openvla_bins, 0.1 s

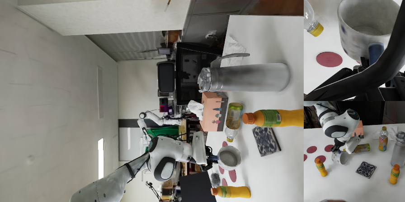R 309 290 730, 90 31 32, -8 83 -56, 21. Camera 386, -100 2 7

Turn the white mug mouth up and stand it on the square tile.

122 125 121 132 142 123 1
